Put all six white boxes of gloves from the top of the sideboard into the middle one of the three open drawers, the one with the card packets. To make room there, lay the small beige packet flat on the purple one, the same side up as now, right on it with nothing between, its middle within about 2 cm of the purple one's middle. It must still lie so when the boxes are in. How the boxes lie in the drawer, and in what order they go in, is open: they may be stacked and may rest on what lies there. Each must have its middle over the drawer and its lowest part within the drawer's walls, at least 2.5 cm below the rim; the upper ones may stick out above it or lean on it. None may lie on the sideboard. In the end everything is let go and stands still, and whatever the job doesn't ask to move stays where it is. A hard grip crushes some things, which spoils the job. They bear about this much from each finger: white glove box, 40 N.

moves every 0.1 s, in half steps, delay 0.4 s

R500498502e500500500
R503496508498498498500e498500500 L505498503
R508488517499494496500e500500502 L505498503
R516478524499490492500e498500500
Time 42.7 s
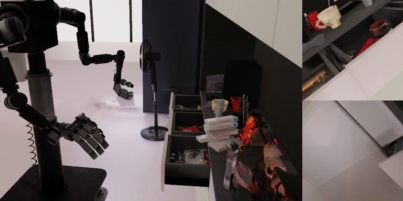C520 R438665574563577510496491600114e333622596 L461669799594530515515504401114e373622827 E500545

R521468533498488488500e500500502
R524460543498486488500e501500504
R526452553498482486500e499500504
R527444563497480482500e501500506
R526438571497478480500e505500507
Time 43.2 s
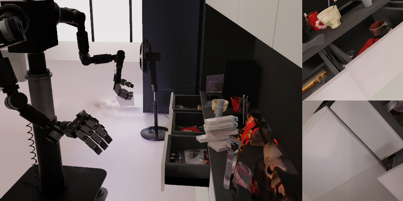C520 R441660579566574513490491599114e333622596 L461669799594530515515504401114e373622827 E500545

R525430577497474478500e503500506
R524424583495472477500e503500506
R519418590494472475500e505500507
R512414595494470473500e505500509
R504412598492468473500e503500508
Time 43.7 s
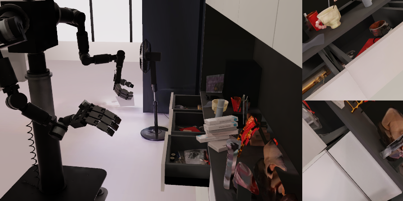C520 R449645595574561526470495595114e334622598 L461669799594530515515504401114e373622827 E500545

R497412604490466473500e503500508
R489412607488466473500e503500508
R481416608486466474500e503500508
R473420607484466474500e505500509
R467426606482466474500e505500509
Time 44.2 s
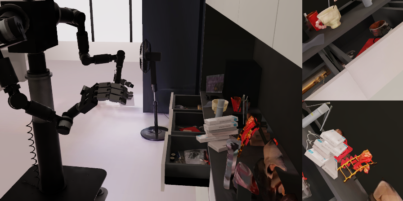C520 R453621620578543546445511583114e335622600 L461669799594530515515504401114e373622826 E500545

R461436607480466475500e507500509
R455446606478468477500e507500509
R452456600475468477500e505500509
R451468596473470480500e505498509
R455482591471472482500e507498509
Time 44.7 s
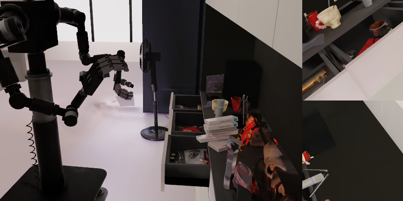C520 R446598649568531566427536558114e337622602 L461669799594530515515504401114e373622826 E500545

R456494585469474482500e508498511
R460506576467478484500e507498509
R466516570466480487500e505498507
R472528561464482489500e505498509
R481536551463486493500e505498509
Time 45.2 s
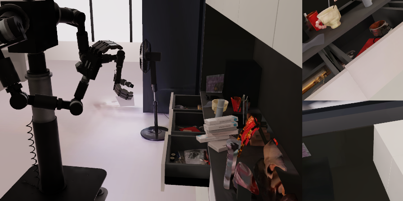C520 R433588674554536577424561525114e339622604 L461669799594530515515504401114e373622826 E500545

R490542542463490495500e503498508
R498550531463494495500e505498507
R505552521463496497500e507498507
R514554512464498499500e507498507
R520556501466502501500e505498507
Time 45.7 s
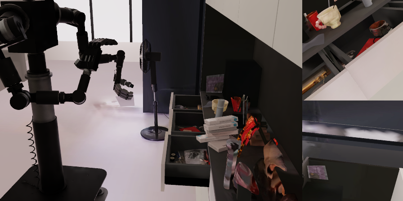C520 R425592691545554571430570490114e341621606 L461669799594530515515504401114e373622826 E500545

R527556492466506501500e505498507
R530554486468508503500e505498507
R533550479470510504500e505498505
R536548473472510504500e505498505
R538544468474512504500e505498505
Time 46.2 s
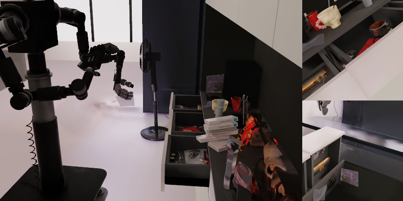C520 R428605694543574551431564467114e343621608 L461669799594530515515504401114e373622826 E500545

R535540465477514505500e503498506
R535536461479514505500e503500506
R533532461480512505500e505498503
R529528463482512505500e505500503
R527526464484512504500e503500504
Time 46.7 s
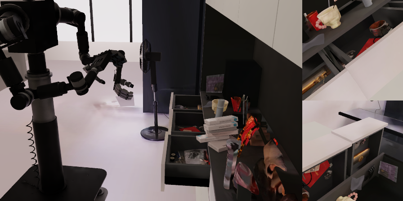C520 R436615689544585530426553458114e344620609 L461669799594530515515504401114e373622826 E500545

R523522466486512504500e501500504
R518518471490510503500e500500502
R515514478492508503500e500500502
R510512482494506503500e502500502
R505510489e500500500
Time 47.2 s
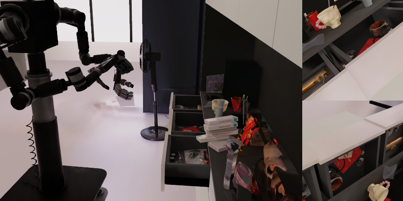C520 R445622678542590509419542460114e345620611 L461669799594530515515504401114e373622826 E500545

R501508496e500500500
R500506500
R498506500
R498506500
R498506500
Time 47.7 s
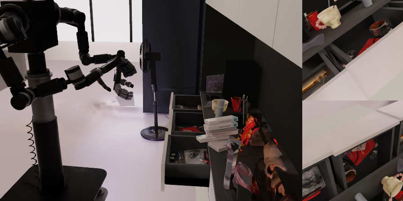C520 R448624673541591502416539463114e346620611 L461669799594530515515504401114e373622826 E500545

R498504500
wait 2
B505499502
B510498506
B515497508
B518496511
B519496512
B519495513
B519495513
B520495513
B520495513
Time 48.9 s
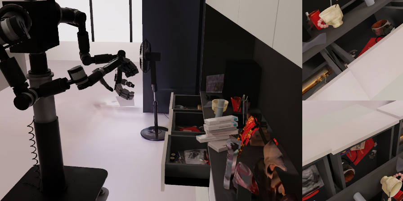C520 R451624674541591502416539462114e349619611 L463669799594530516516504401114e374622826 E500545

B520496513
B520496514
B519496514
B519495513
B519495513
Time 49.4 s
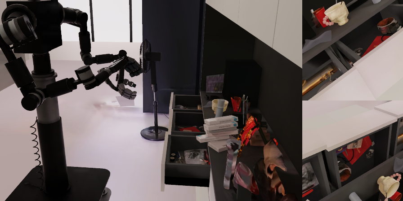C520 R458624675541591504417539459114e358619609 L466669801593530519519504402114e377622826 E500545

B519495513
B520495513
B520495514
B520495514
B520495514
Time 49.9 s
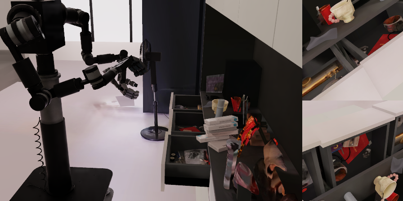C520 R466624678541591505419539457114e368619608 L470669803593530522522504403114e380622825 E500545

B519496513
B519496513
B519496513
B519495513
B520495513
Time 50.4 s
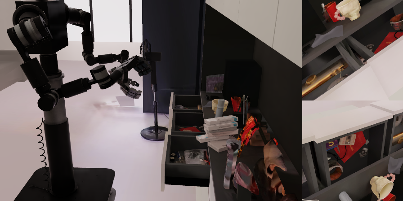C520 R473624680541591506420539454114e377619607 L473669806592530525525504403114e382622824 E500545

B520495514
B520495514
B519495514
B519495513
B519495513
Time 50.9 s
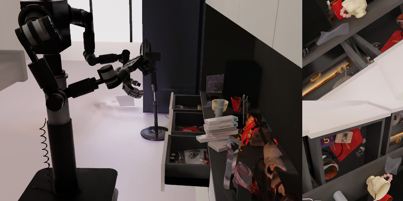C520 R480624682541591507421539452114e386619607 L476669808591530528528504404114e385622824 E500545

B519495513
B520495513
B520495514
B520495514
B519495514
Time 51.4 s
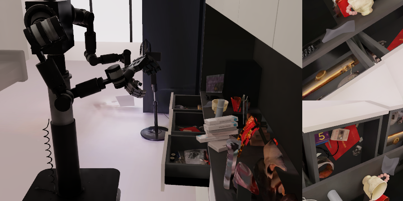C520 R487624685540591509423539450114e395619607 L479669810590530530531504405114e388622824 E500545

B519496513
B519496513
B519496513
B519496513
B519496513
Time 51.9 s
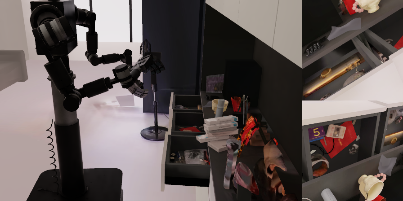C520 R494624687540591510424539447114e404619607 L482669813589530533533504406114e390622823 E500545

B520496513
B520496514
B520496514
B520496514
B519496513
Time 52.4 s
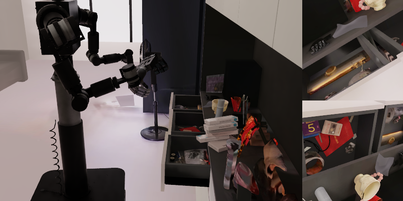C520 R500624690540591511426539445114e413619607 L485669815589530536536504407114e393622823 E500545

B519496513
B519496513
B520497514
B520497514
B520497514
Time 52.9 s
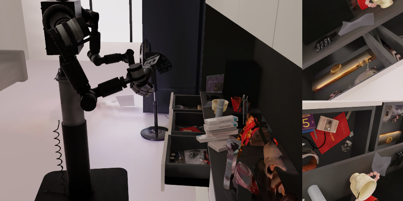C520 R507624693539591512428539443114e423619607 L488669818587530538539504408114e396622823 E500545

B520497514
B520497513
B520497513
B520497513
B520498513
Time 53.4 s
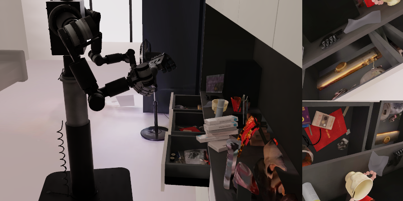C520 R513624696539591513429539441114e432619608 L491669820586530541542504409114e398622822 E500545

B520498513
B520498513
B520497514
B520497514
B520497514
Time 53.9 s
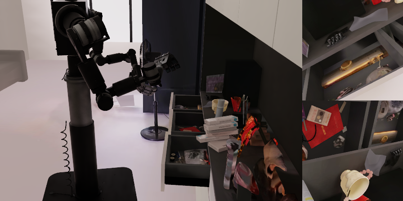C520 R520624700539591514431539439114e441619609 L494669823585530543544504410114e401622822 E500545

B520497513
B519497513
B519497513
B519498513
B520498513
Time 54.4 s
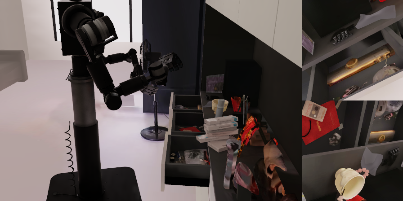C520 R526624703538591516433539437114e450619610 L496669826584530546547504412114e404622823 E500545

B520498514
B520497514
B520497514
B520497514
B520497513
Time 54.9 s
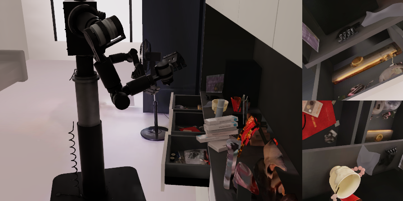C520 R532624707538591517435539435114e458619612 L499669829582530548550504413114e406622823 E500545

B520497513
B520497513
B520497513
B520497513
B520497513
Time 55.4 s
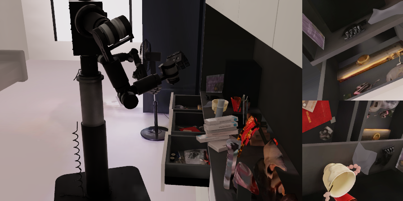C520 R538624711537591518437539433114e467619614 L501669832581530551552504415114e409622823 E500545

B520497514
B520498514
B520498514
B520498514
B520497513
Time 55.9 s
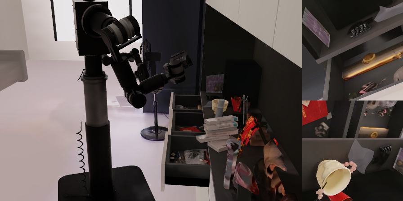C520 R543624715537591519439539431114e475619616 L503669834579530553554504416114e411622823 E500545

B520497513
B520497513
B520497513
B520497513
B520497513
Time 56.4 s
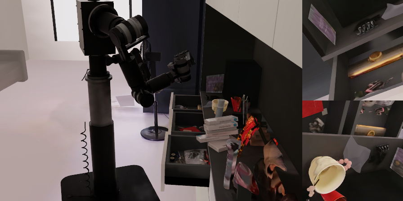C520 R550624720536591520441539429114e485619619 L506669838578530556557504418114e414622824 E500545

B520497513
B520497514
B520497514
B520497514
B520497514
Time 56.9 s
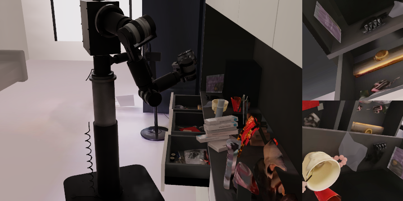C520 R555624724535591521443539427114e494619621 L508669841576530558559504420114e417622824 E500545

B520497513
B520497513
B515498510
B510499507
B506500504
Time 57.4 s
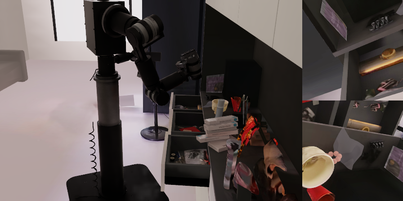C520 R561624729535591522445539426114e502619624 L510669844574530560562504422114e419622825 E500545

hold
hold
hold
hold
R500514500e502514501 L500516500e500514500
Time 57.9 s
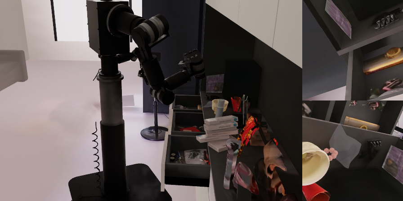C520 R564624732534591523447539425114e508620626 L511669846573530561563504423114e421622825 E500545

R500528500e502528501 L500528500e500528500
R500536500e502536501 L500536500e500536500
R500536500e502536501 L500536500e500536500
R500536500e502536501 L500536500e500536500
R500536500e502536501 L500536500e500536500
R500536500e502536501 L500536500e500536500
R500536500e502536501 L500536500e500536500
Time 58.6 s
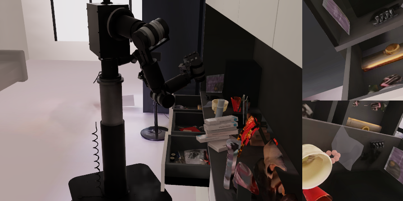C520 R564628732534591523447539425114e508624626 L511674847573530561563504423114e421626825 E500545

R500536500e502536501 L500536500e500536500
R500536500e502536501 L500536500e500536500
R500536500e502536501 L500536500e500536500
R499536502e501536503 L500536500e500536500
R500538500e501536503 L500536500e500536500
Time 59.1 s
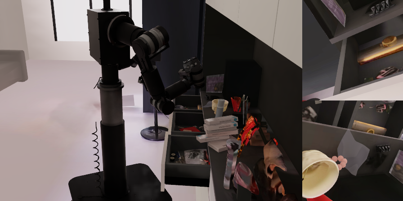C520 R564638732534591523447539425114e508633626 L511683847573530561563504423114e421635825 E500545

R500536500e502536501 L500536500e500536500
R500536500e502536501 L500536500e500536500
R500536500e502536501 L500536500e500536500
R500536500e502536501 L500536500e500536500
R500536500e502534501 L500536500e500536500
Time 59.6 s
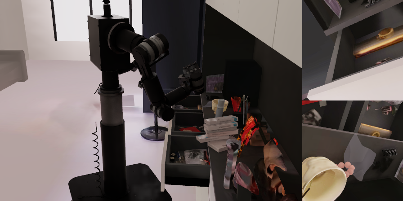C520 R564646732534591523447539425114e508642626 L511692847573530561563504423114e421644825 E500545

R500536500e502534501 L500536500e500536500
R500536500e501536503 L500536500e500536500
R500536500e501536503 L500536500e500536500
R500536500e502536501 L500536500e500536500
R500536500e502536501 L500536500e500536500
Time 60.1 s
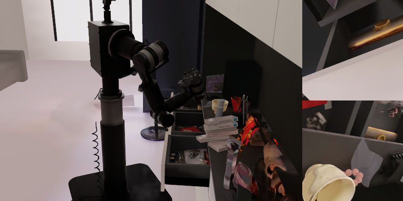C520 R564655733534591523447539425114e508651626 L511701847573530561563504423114e421653825 E500545

R500536500e502536501 L500536500e500536500
R500536500e502536501 L500536500e500536500
R500536500e502536501 L500536500e500536500
R500536500e502536501 L500536500e500536500
R502524501e502522501 L500524500e500524500
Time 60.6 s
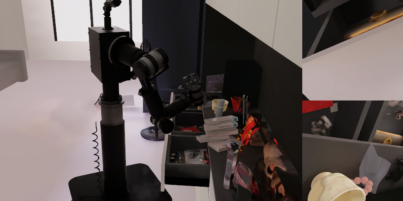C520 R564664732534591523447539425114e508660626 L511710847573530561563504423114e421662825 E500545

R502512501e502510501 L500512500e500512500
R500506500e500506500 L500506500e500506500
R498506499e500508500 L500506500e500508500
R500506500e501510503 L500506500e499510502
R500506500e501512503 L500506500e499512502
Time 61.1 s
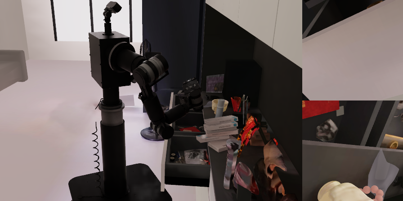C520 R564671733534591523447539425114e508667626 L511717847573530562564504423114e421669825 E500545

R500506500e502510501 L500508500e500510500
R500504500e502506501 L500506500e500506500
R500506500e502508501 L500506500e500508500
R500506500e501510503 L500506500e500510500
R500506500e501512503 L500506500e500512500
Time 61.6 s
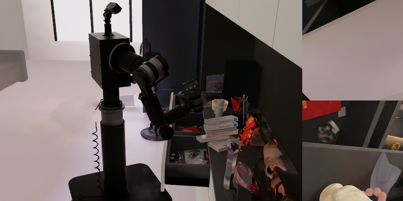C520 R564673733534591523447538425114e508668626 L511718847573530562564504423114e421670825 E500545

R500508500e502510501 L500508500e500510500
R500506500e502508501 L500506500e500508500
R500506500e501508503 L500506500e500510500
R500506500e501510503 L500504500e499510502
Re502506501 Le499506502
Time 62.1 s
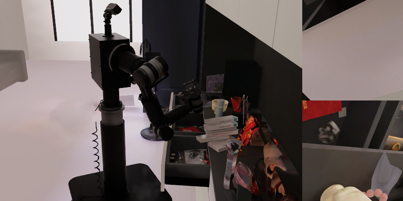C520 R564674733534591523447539425114e508669626 L511719847573530562564504423114e421671825 E500545

Re500502500 Le500502500
Re500502500 Le500502500
Re500502500 Le500502500
Re500502500 Le500502500
hold
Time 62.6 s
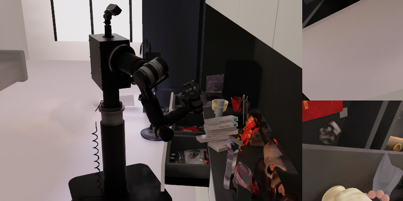C520 R564675732534591523447538425114e507670626 L511720847573530562564504423114e421672825 E500545

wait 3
R496520498495504507500
R493540495493508512500
R488572493486516522494
R482594490482522532494
R483606489481524535496
R482608490481524535495
R486602492484520528500
R489594495489514521500
R493584497492510514500
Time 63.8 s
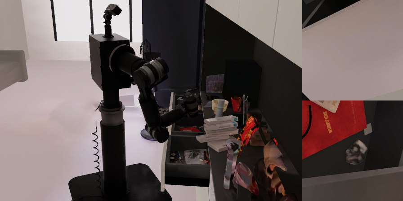C520 R562691731518598509432519429105e501671626 L511720847573530562564504423114e421672825 E500545

R494576498494506508500
R496558498498502506500
R498546499
R501522503
R499506502
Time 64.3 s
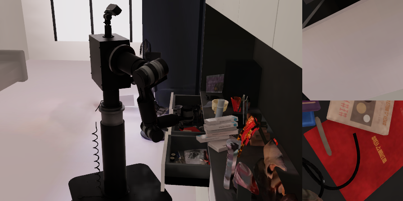C520 R559716729498600496421496439104e495670629 L511720847573530562564504423114e421672825 E500545

hold
hold
hold
R504506500498500495500
R509512499495498491500
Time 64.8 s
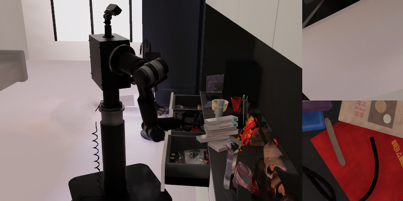C520 R558724729496600495421494439104e496670629 L511720847573530562564504423114e421672825 E500545

R506516500496498494495
R502518501499500497495
R501518503
R502514505
R500508504504500502492
R497506501504500500492
R498504499503500499496
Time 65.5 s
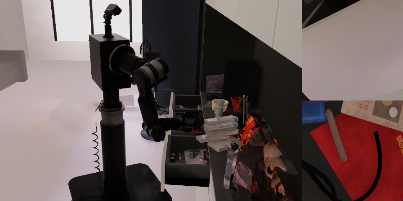C520 R559727729500600493421496439099e497670630 L512720847573530562564504423114e421672825 E500545

R498504499502500501494
R498502499502500501489
R498502499500500500486
hold
hold
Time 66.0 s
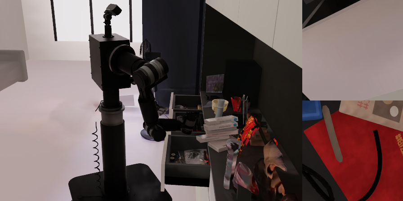C520 R560729730501600496421498439084e498670631 L511720847573530562564504423114e421672825 E500545

hold
hold
hold
hold
hold
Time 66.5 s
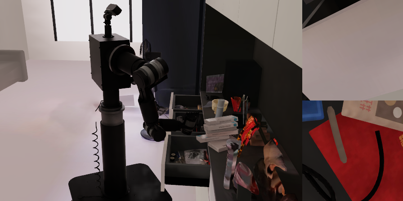C520 R560729730501600496421498439070e498670630 L512720847573530562564504423114e421672825 E500545

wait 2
R502480501495498502500
R503460503488496504500
R499450487474490504500
R493446469464486509500
R495452455459484509500
R490456450457484510500
R485470444459484509500
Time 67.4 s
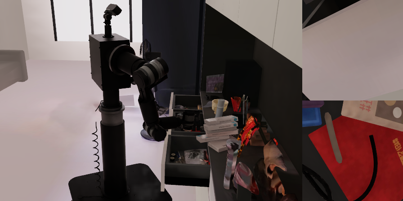C520 R559725730497600492422493438070e498670630 L512720847573530562564504423114e421672825 E500545

R482482440466486510500
R479500446475490507500
R484512454483494504500
R492510477493498501500
R499504493
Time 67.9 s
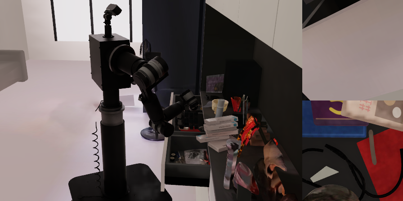C520 R554712718489589455434460436070e507668636 L511720847573530562564504423114e421672825 E500545

hold
hold
hold
R499510497
R496520494499502497500
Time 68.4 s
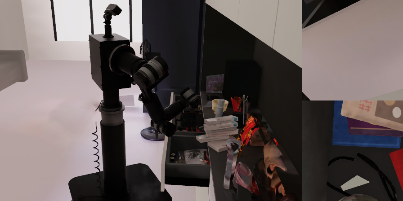C520 R552714711489583446438452438070e509668635 L511720847573530562564504423114e421672825 E500545

R496522494
R496522494
R497512497500500500516
R499504497500500500516
hold
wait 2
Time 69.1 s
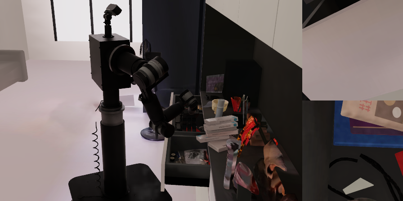C520 R551718709489583446437452439076e507669634 L511720847573530562564504423114e421672825 E500545

hold
hold
hold
R500500500500500500513
R500500500500500500513
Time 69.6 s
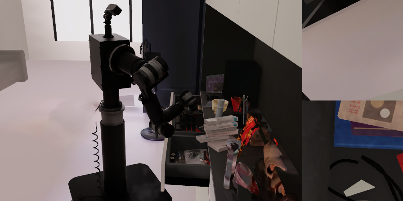C520 R551718709489583445437452439085e507669633 L511720847573530562564504423114e421672825 E500545

hold
hold
hold
hold
hold
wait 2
